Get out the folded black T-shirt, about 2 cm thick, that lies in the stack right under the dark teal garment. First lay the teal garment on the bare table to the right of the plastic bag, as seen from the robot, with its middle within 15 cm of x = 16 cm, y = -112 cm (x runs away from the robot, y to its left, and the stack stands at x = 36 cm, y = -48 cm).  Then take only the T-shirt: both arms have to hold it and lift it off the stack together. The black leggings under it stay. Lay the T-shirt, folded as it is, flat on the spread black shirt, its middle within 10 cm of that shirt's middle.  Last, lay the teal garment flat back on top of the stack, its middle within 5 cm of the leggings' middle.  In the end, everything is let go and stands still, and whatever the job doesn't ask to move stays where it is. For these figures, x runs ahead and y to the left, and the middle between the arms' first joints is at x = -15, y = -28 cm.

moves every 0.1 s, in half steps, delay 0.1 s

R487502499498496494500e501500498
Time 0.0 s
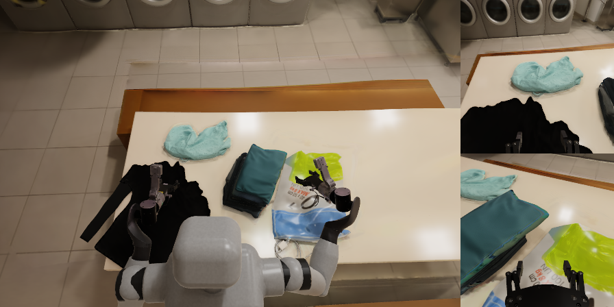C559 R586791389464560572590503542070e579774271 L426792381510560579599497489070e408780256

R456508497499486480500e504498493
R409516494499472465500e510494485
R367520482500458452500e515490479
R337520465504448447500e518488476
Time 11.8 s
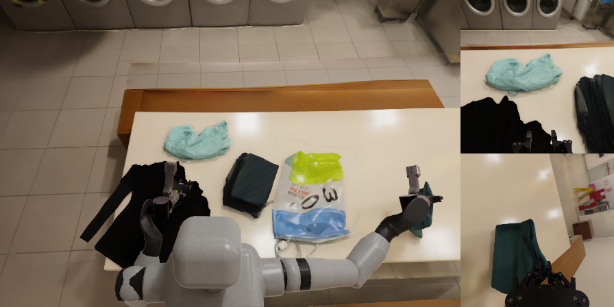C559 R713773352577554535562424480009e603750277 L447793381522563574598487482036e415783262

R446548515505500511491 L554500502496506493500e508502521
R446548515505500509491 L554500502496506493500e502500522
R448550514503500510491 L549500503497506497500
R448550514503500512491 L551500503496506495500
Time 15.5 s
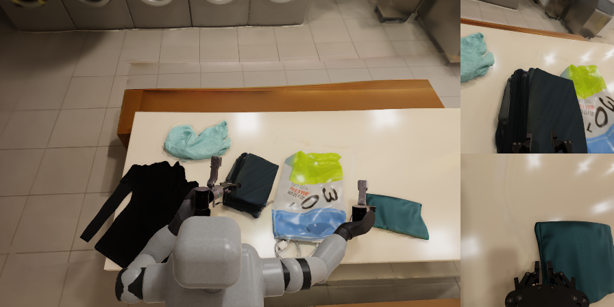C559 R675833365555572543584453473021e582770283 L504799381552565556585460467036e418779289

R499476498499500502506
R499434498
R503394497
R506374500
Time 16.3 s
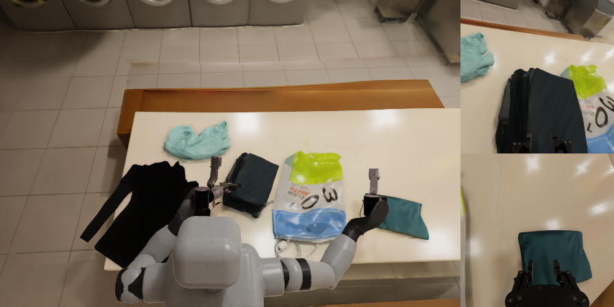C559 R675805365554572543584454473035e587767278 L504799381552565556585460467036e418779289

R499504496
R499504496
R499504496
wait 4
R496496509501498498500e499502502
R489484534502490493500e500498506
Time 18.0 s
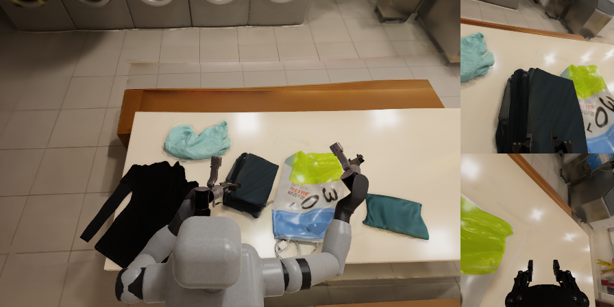C559 R645782411538552577563425520035e591761287 L504799381552565556585460467036e418779289

R304442609497420451500e519462538
R298462582493420452500e520460536
R301486552491420451500e520458534
R316508523489422451500e518458528
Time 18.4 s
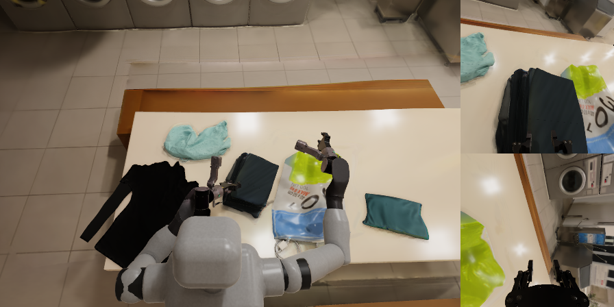C559 R605772431506547588514412546035e595754294 L504799381552565556585460467036e418779289

R335532495485426452500e518458526
R360550472481432453500e518458522
R387562452480436456500e517458518
R415568440478440458500e516462514
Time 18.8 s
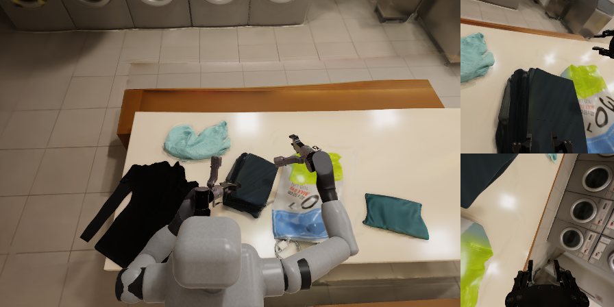C559 R572780428479560577460423549035e598746299 L504799381552565556585460467036e418779289

R442570433477448463500e513464511
R463566431478456466500e512468507
R482558434480464472500e512472505
R493548444484470478500e509478504
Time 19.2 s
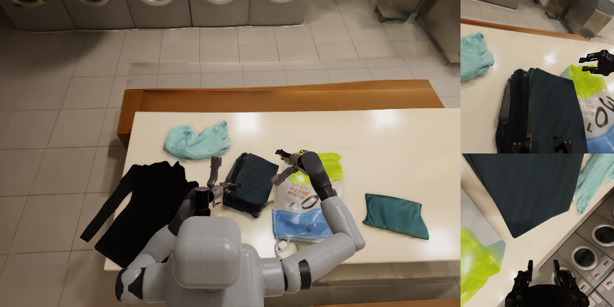C559 R561793416472575559429442540035e601740301 L504799381552565556585460467036e418779289

R501536458487478483500e507484502
R501520475493488489500e504490501
R504506491497496497500e502494499
R501502496
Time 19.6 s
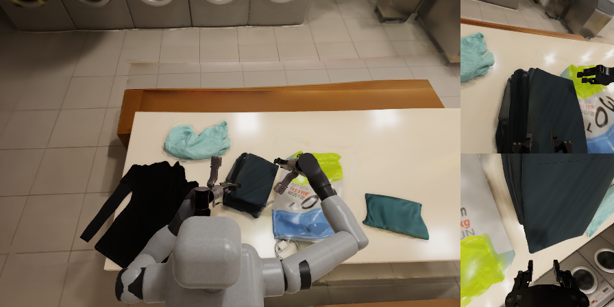C559 R560800408473584548417454533035e602737301 L504799381552565556585460467036e418779289

hold
hold
hold
hold
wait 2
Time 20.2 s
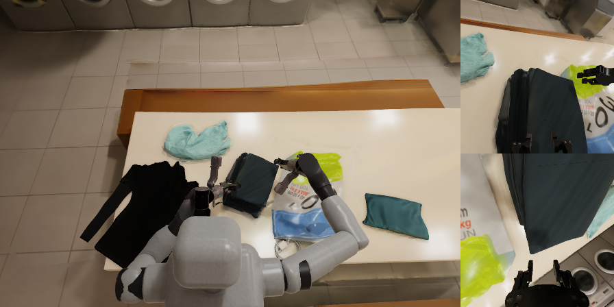C559 R560801407473584547417454533035e602737301 L504799381552565556585460467036e418779289

R502518499 L499518498499502498500
R501532498 L499532498
R502540493 L497540497
R498534494 L501532496
R499528498499502498500 L501526496
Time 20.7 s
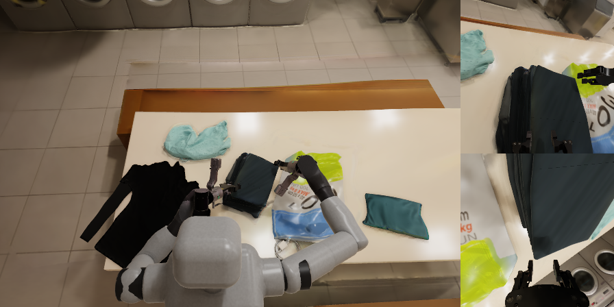C559 R560805407473584548417454532035e601738301 L504804381553564555585459466036e416778289

R499522498 L501522496
R499520496 L501520496
R499518496 L501518496
R499518496 L501516496
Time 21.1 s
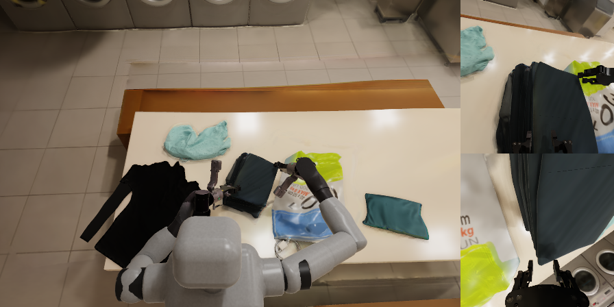C559 R561808407474584548417455533035e601739301 L504807381553564555585459466036e415779288

R499518498 L501516496
R499516498 L499514498
R498510499 L499510498
R498506499 L501504498
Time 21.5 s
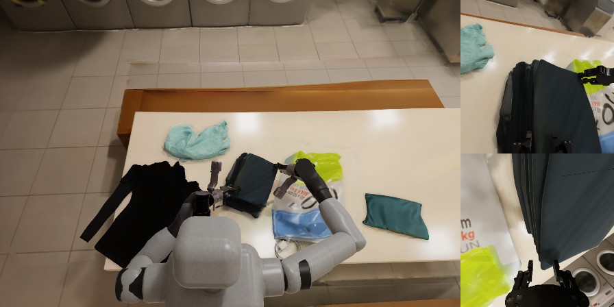C559 R561811407474584548417455533035e601740301 L504810381553564555585459466036e415779288

R498504499
R499504498
R499504498
hold
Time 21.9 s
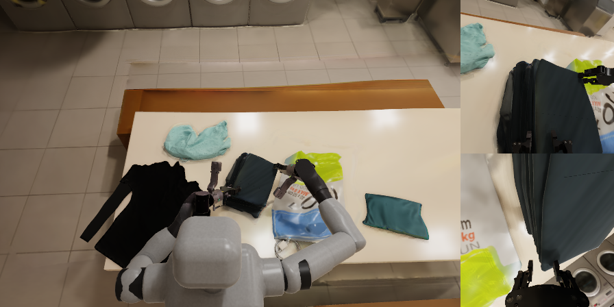C559 R561812406474584548417455533035e601740301 L504810381553565555585459466036e415779288

hold
R498502501500500500464 L499500498499502498463
R498502501500500500464 L500500500499502498463
R504502499499500498476 L496502501500500500476
R504502499499500498491 L498500501500500500491
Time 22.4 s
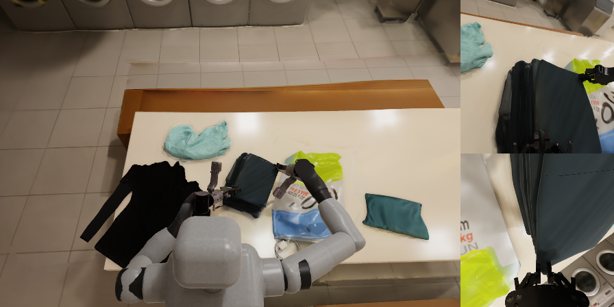C559 R560812407473584548417455533009e600740301 L505810381554564555584458466010e415779288

R504502499500500500491 L498500501500500500491
R502500499500500500491 L498500501500500500491
R504500499
R502500499
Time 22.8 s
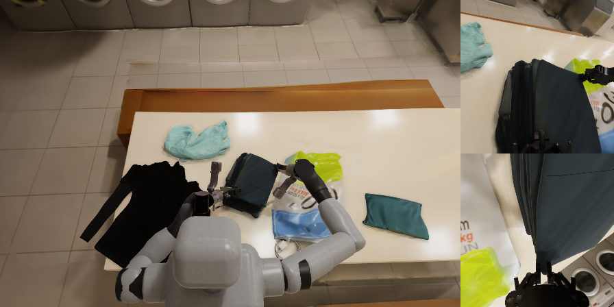C559 R560812407473584548417455533009e601740301 L505810381554564555584458466010e415779288

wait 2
R500454500 L500454500
R498408501 L500408500501498502491
R468390503 L475394499
R435402497505500505491 L448406491
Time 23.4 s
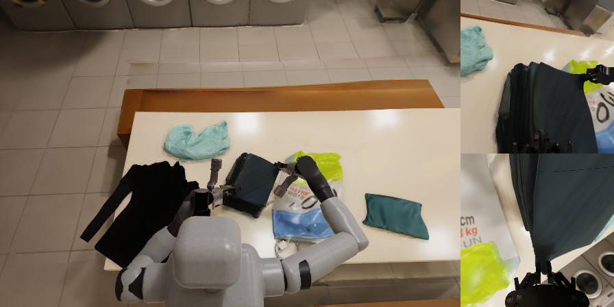C559 R560803405474585546417456534009e602738300 L504800379553566554585459466010e416779288

R417442491506498507491 L429454484
R419472491506498507491 L433484481
R419490485504498507491 L430504478e422482473
R445494490504498505491 L457502485e437480490
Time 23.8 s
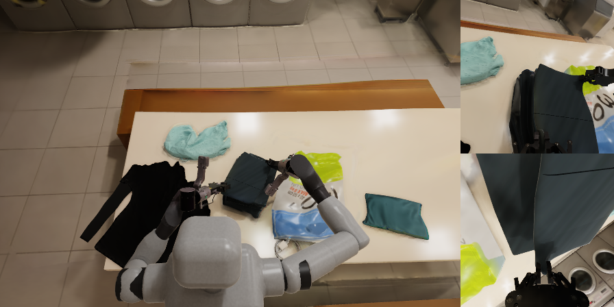C559 R548794403473584548418454534009e602737301 L492792377553565555585459466010e410779284

R445496488 L455504485
R434500485504500505491 L445502482
R417500483504500507491 L430506478
R445500488 L457504485
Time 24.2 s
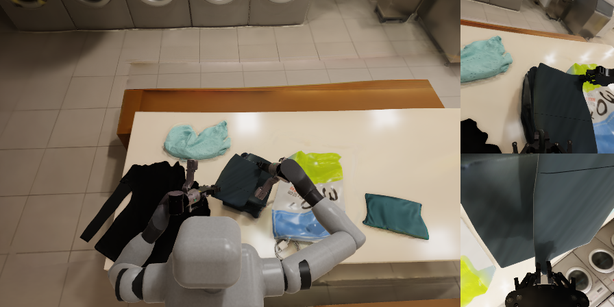C559 R535795399471582549419452533009e600740302 L479792373553564555585459466010e396774279

R445496490 L457504485e451472480
R434498485502498506491 L445502482e438462471
R417498483504498507491 L430508478
R445498488 L458504484
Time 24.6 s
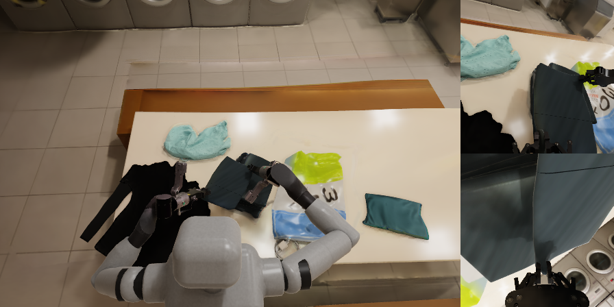C559 R526796396469582549420450533009e598742303 L470793371553564555585459466010e386769274

R443498489502498506491 L456506483
R432500485502500506491 L445504480
R418500481504500507491 L429512476
R443496489504498505491 L456508483
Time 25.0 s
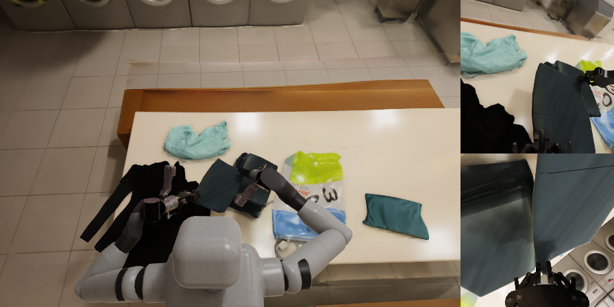C559 R513797393468580550421448532009e593747306 L457794367553564556585459466010e377761266

R445500488 L458510482
R434504487502500506491 L447510481
R418504481502498508491 L432518477
R445500488 L458514482
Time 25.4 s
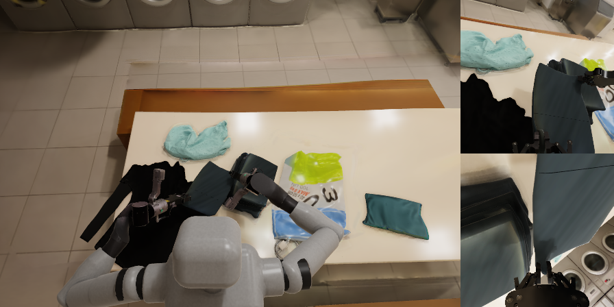C559 R502799390467580550422447532009e588751308 L446796364553564556585459466010e370752260

R445504488 L458518482
R434510485503500503491 L447520481
R420514478502500506491 L433528475
R444506486 L457520480
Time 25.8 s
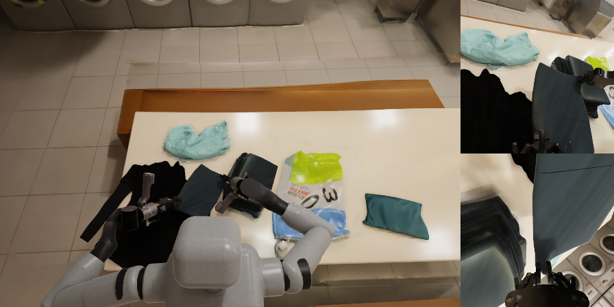C559 R491802386466579551422446531009e582755311 L435799361553564556585459466010e365743254

R445510488e473506516 L460522482e495478481
R436516486e465510518 L449524481e496476476
R423516484504498505491 L436534478
R445506490504498505491 L460524484
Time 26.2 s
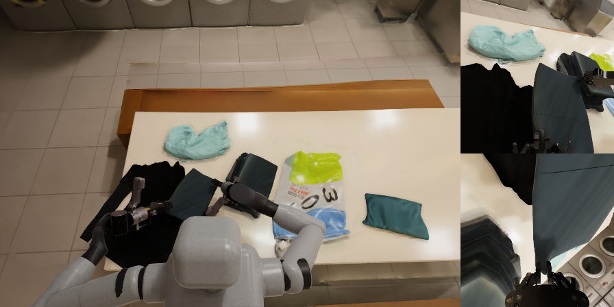C559 R482806383466579551422446532009e576758313 L426802358553564556585460466010e363737251

R449512489 L462526483
R439522488 L452530482
R427528483 L440542477
R449514489 L462528483
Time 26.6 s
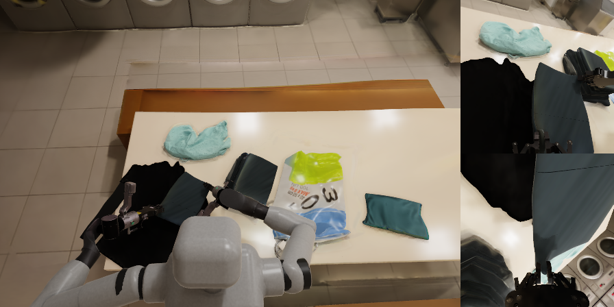C559 R471812380465578552423445531009e568761314 L415808355553564556585460466010e362733248

R451516488 L462528483
R441524489 L454532483
R431532481 L442546478
R452518490 L465532485
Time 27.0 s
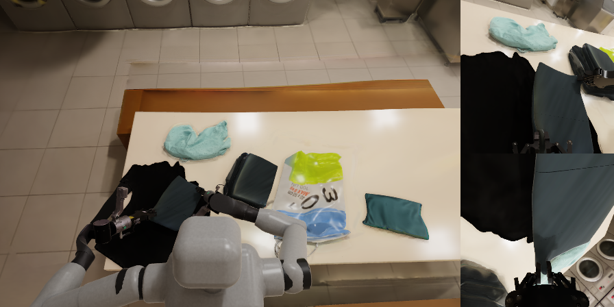C559 R461818378465578551423445531009e559765315 L405815352553564556585460466010e362732247

R454518490 L465530485e505512495
R444524490 L455532485
R436528484 L447542481
R454518492 L465530487
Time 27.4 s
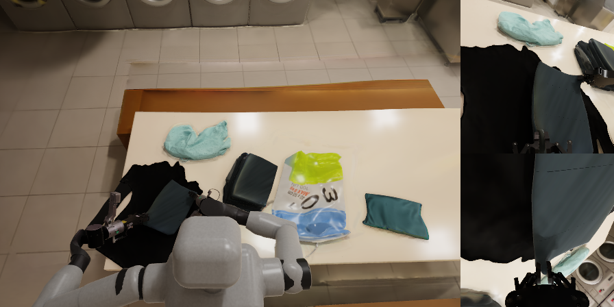C559 R452825375464578551423445531009e551767314 L396821349553565555585460466010e363733247

R461514494 L472524489
R464512495 L475522490
R463510493 L475524490
R470506496 L481518493
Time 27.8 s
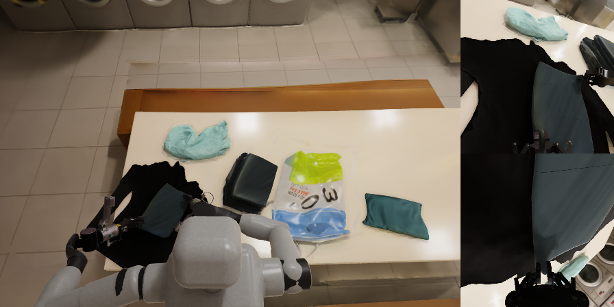C559 R445829373464578551423445531009e544768313 L389826347553565555585460466010e363735247

R475504499 L486514493
R477502500e486494508 L488512495
R481500499e488492509 L491510496
R482496503 L493508498
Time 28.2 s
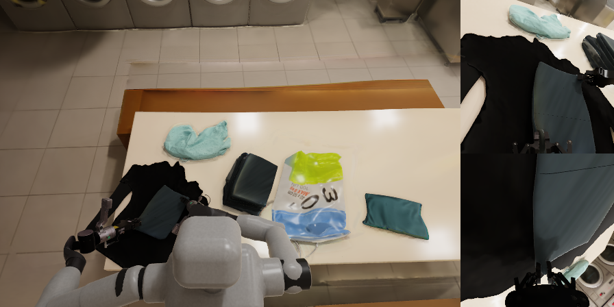C559 R442832371464578551423444531009e541769313 L386829346553565555585459466010e364737248

R482498503 L493508498
R482498501 L493508496
R484498500 L493508496
R488496501 L497506497
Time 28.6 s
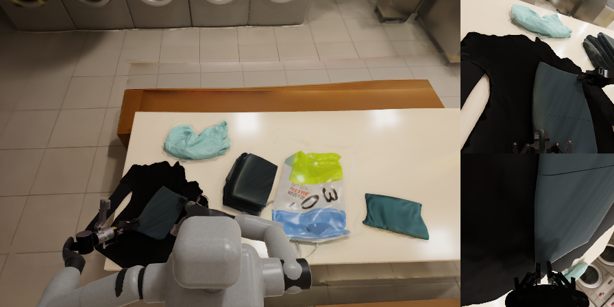C559 R440833371464578551423444531009e539768313 L384830345553565555585459466010e364737248

R492494502
R495494504
R495494504
R494494502 L504502499
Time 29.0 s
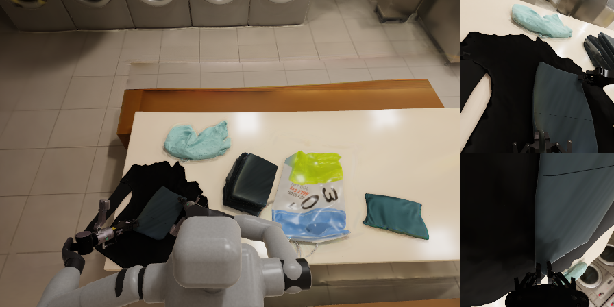C559 R439833371464578551423444531009e538768313 L383830345553565555585459467010e364738248

R496494501 L504500499
R496496501 L504500499
R496496501 L504500499
R496496501
R496496501
R498496501
hold
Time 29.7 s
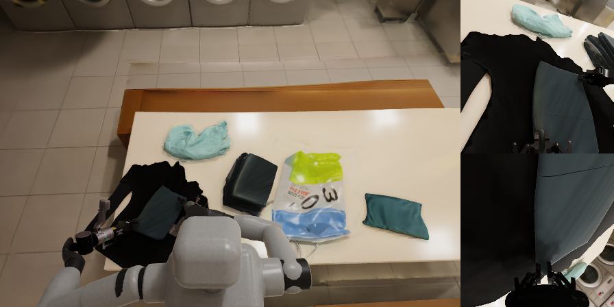C559 R439833371464578552423444531009e538768313 L383830345553565555585459467009e364738248

hold
hold
hold
R500496500501500502527 L502498499500500500527
R501494502501500502527 L502496499500500500527
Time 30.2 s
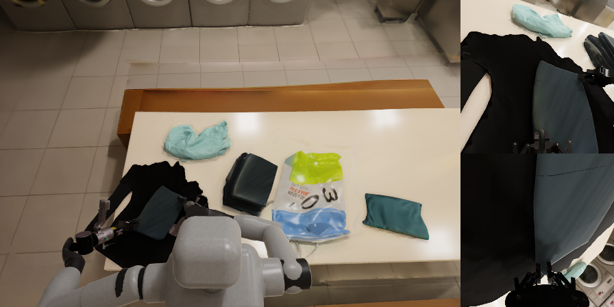C559 R438832371463577552423443530011e538768313 L384830345553565555585459466012e364738248

R507486502498500501521 L494488502501500502521
R516482506498502499506 L486480504501498504505
R527444515 L480454503
R536412519 L480432501
